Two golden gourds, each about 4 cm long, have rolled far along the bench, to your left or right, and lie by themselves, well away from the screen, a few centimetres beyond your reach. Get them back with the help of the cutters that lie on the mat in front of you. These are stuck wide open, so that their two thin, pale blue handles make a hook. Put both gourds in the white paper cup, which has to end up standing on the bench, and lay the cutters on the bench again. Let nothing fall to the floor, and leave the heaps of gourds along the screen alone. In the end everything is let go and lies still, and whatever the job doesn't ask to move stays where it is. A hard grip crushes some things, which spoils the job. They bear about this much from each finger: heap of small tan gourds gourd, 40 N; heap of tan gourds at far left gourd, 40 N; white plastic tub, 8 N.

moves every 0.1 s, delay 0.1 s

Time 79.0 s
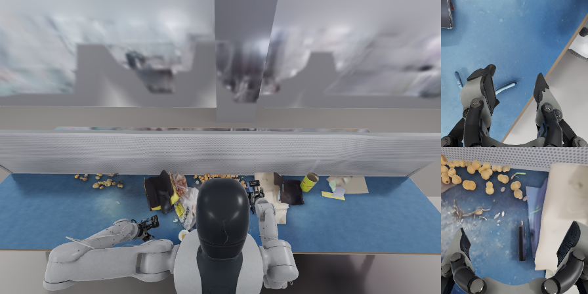C548 R554778391487557581599501515121e566774268 L386801328532593520544505410047e366677271

L462503499501484498500
L461503500501484498500
L462503500501484498500
L463503500501485498500
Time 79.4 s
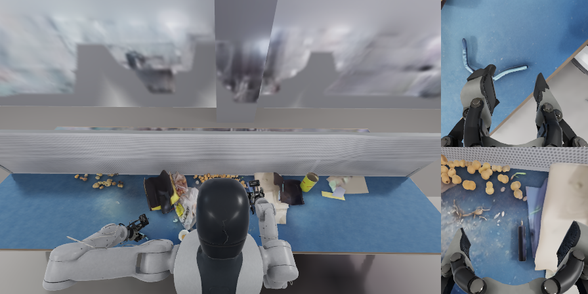C548 R554778391487557581599501515121e566774268 L371802329529591529563504423047e366677271

L464503500501485498500
L463503500501484498500
L463503500501484498500
L463503500501485498500
